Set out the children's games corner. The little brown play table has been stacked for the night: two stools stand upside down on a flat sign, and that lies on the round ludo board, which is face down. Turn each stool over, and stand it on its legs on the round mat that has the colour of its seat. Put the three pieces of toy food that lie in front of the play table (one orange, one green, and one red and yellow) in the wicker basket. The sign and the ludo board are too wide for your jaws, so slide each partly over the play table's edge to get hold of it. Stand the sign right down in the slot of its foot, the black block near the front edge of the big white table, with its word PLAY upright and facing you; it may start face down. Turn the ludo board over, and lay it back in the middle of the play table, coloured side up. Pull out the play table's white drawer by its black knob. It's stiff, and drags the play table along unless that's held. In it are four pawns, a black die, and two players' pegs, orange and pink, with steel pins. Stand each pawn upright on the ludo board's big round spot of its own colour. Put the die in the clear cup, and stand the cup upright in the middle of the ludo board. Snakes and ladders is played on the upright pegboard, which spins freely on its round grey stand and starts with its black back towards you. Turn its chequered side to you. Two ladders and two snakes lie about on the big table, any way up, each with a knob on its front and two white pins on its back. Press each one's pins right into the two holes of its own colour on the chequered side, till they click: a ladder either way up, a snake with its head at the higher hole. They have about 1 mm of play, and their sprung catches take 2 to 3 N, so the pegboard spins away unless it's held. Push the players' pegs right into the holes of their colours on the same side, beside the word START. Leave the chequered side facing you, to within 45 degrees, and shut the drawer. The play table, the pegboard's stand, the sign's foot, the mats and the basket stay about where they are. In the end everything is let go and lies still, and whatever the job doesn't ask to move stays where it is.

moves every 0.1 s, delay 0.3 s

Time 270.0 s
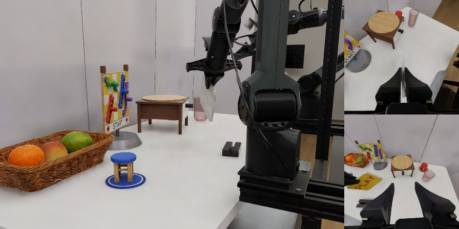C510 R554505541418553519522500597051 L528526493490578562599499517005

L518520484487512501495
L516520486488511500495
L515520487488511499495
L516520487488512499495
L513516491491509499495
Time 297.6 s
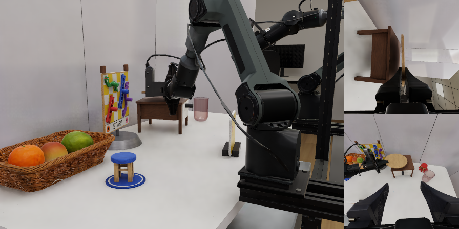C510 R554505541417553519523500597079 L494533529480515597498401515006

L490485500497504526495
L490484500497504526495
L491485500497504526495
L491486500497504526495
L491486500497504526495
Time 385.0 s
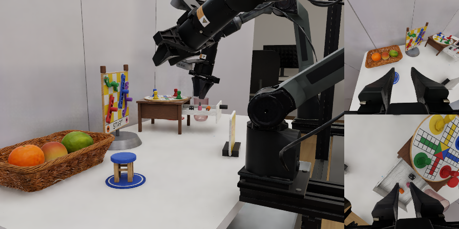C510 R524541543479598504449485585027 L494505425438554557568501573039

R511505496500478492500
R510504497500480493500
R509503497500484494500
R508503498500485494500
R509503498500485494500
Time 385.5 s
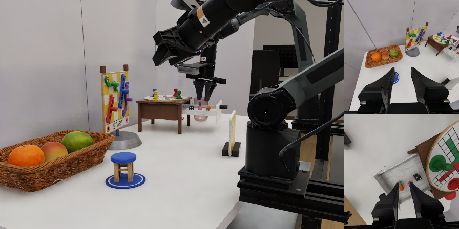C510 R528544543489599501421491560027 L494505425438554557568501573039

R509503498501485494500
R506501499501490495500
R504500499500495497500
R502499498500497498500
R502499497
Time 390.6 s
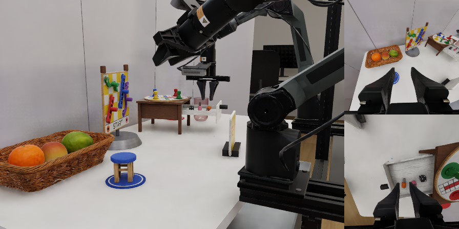C510 R532543543499600500408499539024 L494505425438554557568501573039

R504513509
R502517507
R501521504
R501524502
R501525501
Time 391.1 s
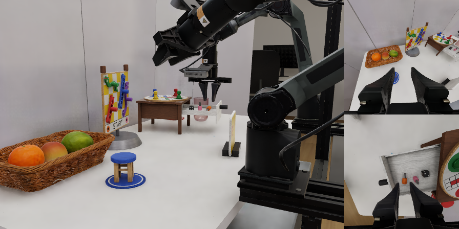C510 R534545548500600501408499539025 L494505425438554557568501573039

R501524501
R501518501
R501513501
R502509501
R502508501
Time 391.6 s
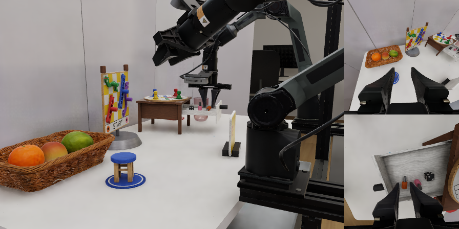C510 R534551549498600501408498539025 L494505425438554557568501573039

R502508501500500499495
R502508501500500499495
R502507501500500499490
R502504500500500500490
R501502500500500500491
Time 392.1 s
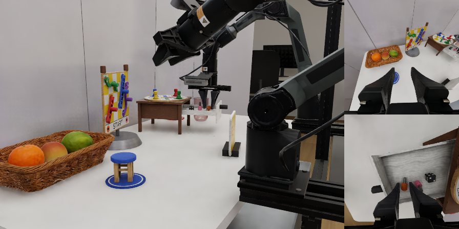C510 R534553549498600501408498539022 L494505425438554557568501573039

R501501500500500500493
R500500500500500500493
R500500500500500500495
R500500500500500500505
R500491500
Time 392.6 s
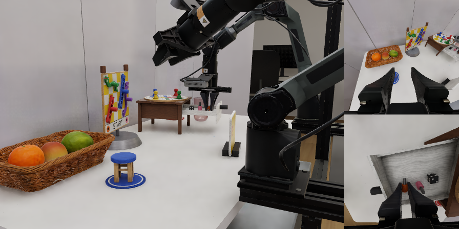C510 R535554549499600500408499539014 L494505425438554557568501573039

R501482500
R501474500
R500468500
R499474500
R499483500
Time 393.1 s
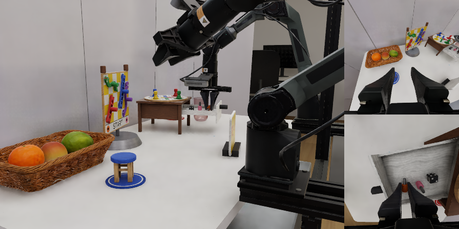C510 R535553549499600500408499539014 L494505425438554557568501573039

R499489500
R498491500
R498492500
R499495500
R500498500
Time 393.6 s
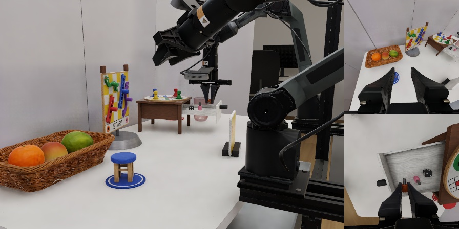C510 R535547549499600501408499539014 L494505425438554557568501573039

hold
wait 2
R499497498499508500500
R499495498499516500500
R499492498499523500500
R499492497499526501500
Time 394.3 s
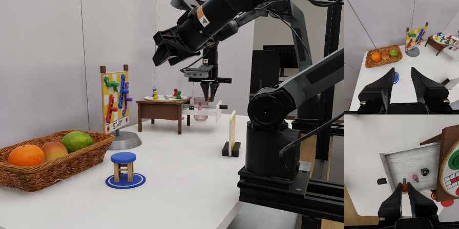C510 R535545549499600501408498539014 L494505425438554557568501573039

R499492497499527501500
R498492496499527500500
R498492496499526500500
R498492495499526500500
R498493495499526500500
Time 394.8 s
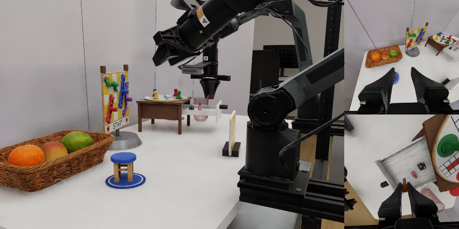C510 R535543549498600501421498562014 L494505425438554557568501573039

R498493495499526500500
R498493496500526501500
R498494496500526501500
R497494496499526501500
R497495497499526500500
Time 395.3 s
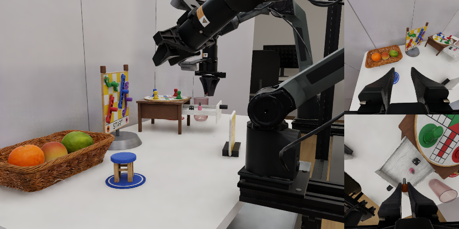C510 R534540548499600500451499587014 L494505425438554557568501573039

R497496497499526500500
R498496496500526500500
R498498496500526500500
R498498496500526500500
R497498497499526501500
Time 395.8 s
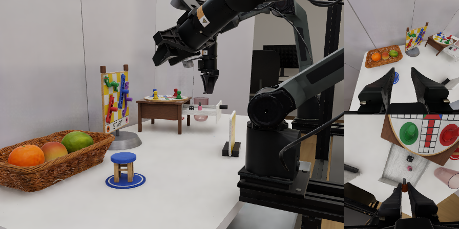C510 R533537547499600500485500599014 L494505425438554557568501573039

R497498497499526501500
R497499497500526501500
R497500496500526500500
R497501496500526500500
R497502497500526500500
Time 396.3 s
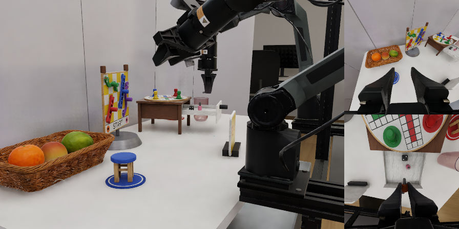C510 R533537546499600500521500598014 L494505425438554557568501573039

R498504497499526500500
R498505497499526500500
R497506497500526500500
R498508497500526500500
R498510496500526500500
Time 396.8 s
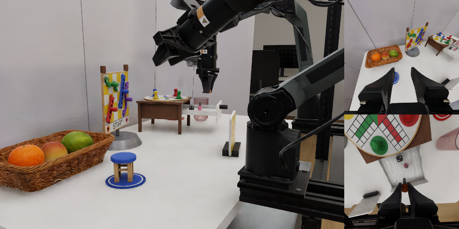C510 R532537545498600500551501586014 L494505425438554557568501573039

R498512496499526500500
R498513497499525500500
R498514497499525499500
R498515496499526499500
R497516496499526499500
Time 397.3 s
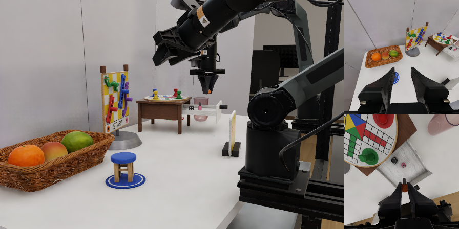C510 R532538544498600500580502560014 L494505425438554557568501573039

R497516496499526499500
R498517496499526499500
R498517496499526499500
R498517495500526499500
R498518496500524499500
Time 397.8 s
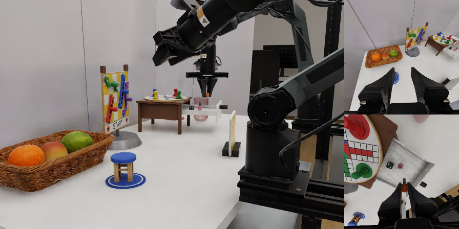C510 R531541543498600500596502528014 L494505425438554557568501573039

R499518496500523499500
R499520498500519499500
R499521498500516499500
R500522498500510499500
R500522498500505499500
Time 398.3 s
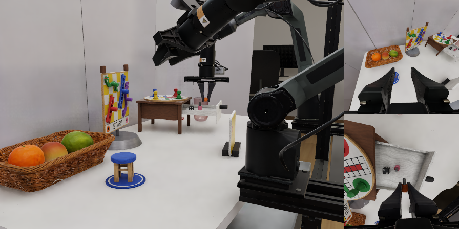C510 R530545542498600500600502494014 L494505425438554557568501573039

R500522499
R500521499
R501516499
R502511499
R502509499
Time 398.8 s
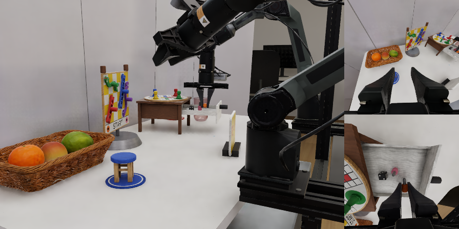C510 R530550542498600500599502483014 L494505425438554557568501573039

R502508499
R501508500501501499507
R501508500
R501506500
R501504500
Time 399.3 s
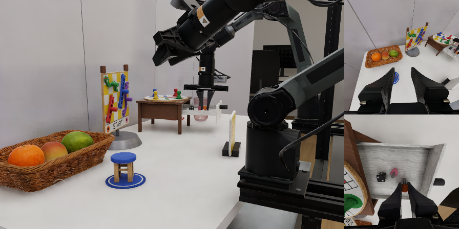C510 R530552542498600499599502483014 L494505425438554557568501573039

hold
R501501500500499500514
hold
R500500501500500500494
R500500501500500500490
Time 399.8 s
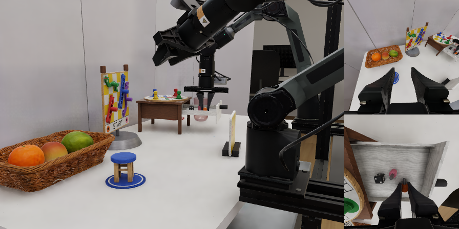C510 R530554541499600500598501482017 L494505425438554557568501573039

R500499501500500500493
R500499501
hold
hold
hold
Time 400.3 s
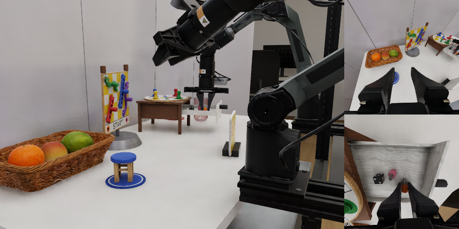C510 R530554541499600500598501482015 L494505425438554557568501573039

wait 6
R499500500500500500509
R499500500500500500509
R499499500500500500505
hold
hold
hold
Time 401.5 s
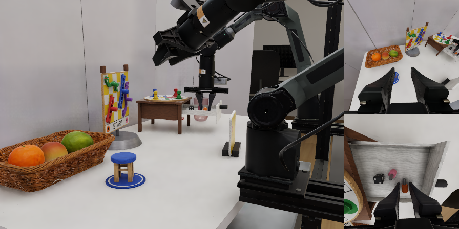C510 R530554541499600500598501482023 L494505425438554557568501573039

R500490500
R501481500
R502473499
R503467499
R503476499
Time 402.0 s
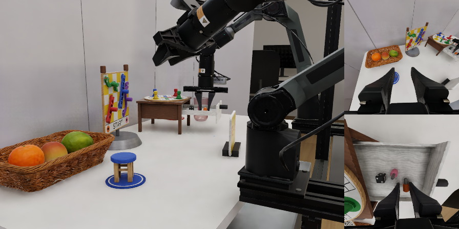C510 R529553542498600500598502482023 L494505425438554557568501573039

R504486498
R503494497
R503496497
R502496498
R502496498
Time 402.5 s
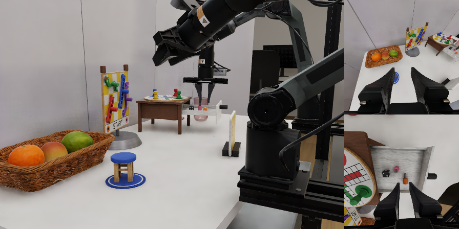C510 R529545542498600500598502482023 L494505425438554557568501573039

R502496498
R501497498
R500499498
hold
hold
hold
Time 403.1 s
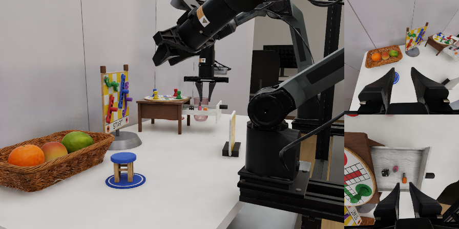C510 R530544542499600500598501482023 L494505425438554557568501573039

R492495498502493504500
R484490496505486507500
R478487495507481511500
R474485497509479513500
R474485499509480513500 L500499515499506499500
R475486499509480512500 L501499531498513497500
R481490501507485509500 L500498530498513497500
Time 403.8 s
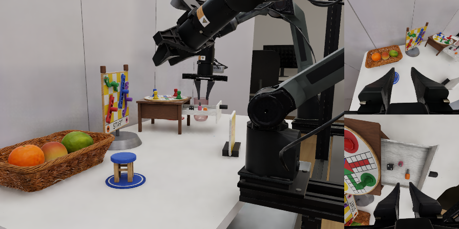C510 R526542539492600503600508497023 L494505425438554557568501573039

R481489501507486509500 L499497533497513498500
R480489500507486509500 L500498538497515498500
R481488500507486509500 L500498537497515498500
R480488500507486509500 L500499538497514498489
R480488500507486509500 L501500542497514498489
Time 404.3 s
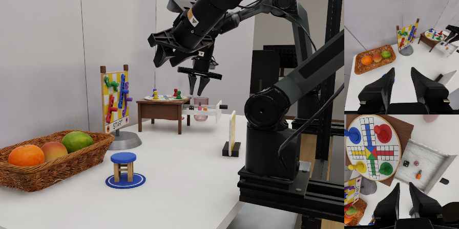C510 R519538538479597508596519520023 L494506435451559564579499562039

R480488499507486510500 L503501544497515498495
R480487499507486510517 L503502545498514498500
R480487499506486510517 L504503545498514499500
R481488499506485509509 L505504546498514499500
R485491500505489507500 L504501534499510500500
